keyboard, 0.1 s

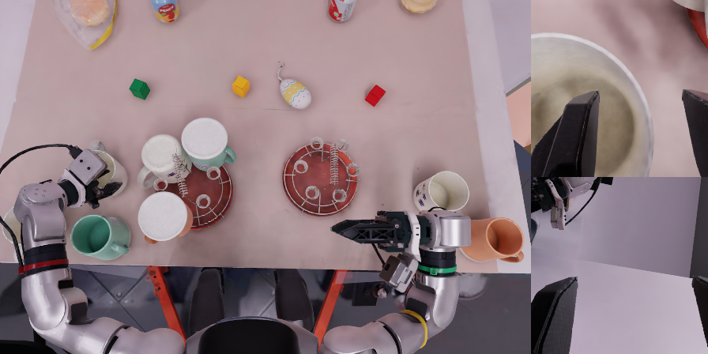R 133 554 61, -100 -5 -2, 5 -97 -23, 55. L -318 762 196, 40 79 47, 75 2 -66, 39. Camera 853, 2 97 26, 100 -2 0

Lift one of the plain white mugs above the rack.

L> d1 f3 w1
